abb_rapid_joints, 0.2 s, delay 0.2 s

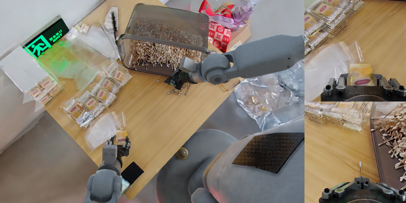R joints -40 39 -35 99 61 -27 21, 419 -150 50, 48 26 -84, 47 -88 0, 1. L joints 30 -32 48 -98 -49 20 -2, 383 154 49, 38 -43 -82, -75 -66 0, 48. Camera 220 135 994, 18 -19 -97, -71 -70 0
T_ROB_R: MoveAbsJ [-39.6,39.3,-35.1,99.0,61.4,-27.1,20.8], vmax, fine, tool0;
T_ROB_R: g_MoveTo 0.9;
T_ROB_L: MoveAbsJ [30.4,-31.6,47.9,-98.0,-48.8,19.7,-1.6], vmax, fine, tool0;
T_ROB_L: g_MoveTo 48.0;

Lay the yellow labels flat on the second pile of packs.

T_ROB_R: MoveAbsJ [-42.5,39.5,-32.5,102.0,64.9,-24.5,29.3], vmax, fine, tool0;
T_ROB_R: g_MoveTo 0.0;
T_ROB_L: MoveAbsJ [30.1,-32.4,46.6,-98.5,-51.6,21.5,-4.2], vmax, fine, tool0;
T_ROB_L: g_MoveTo 36.0;
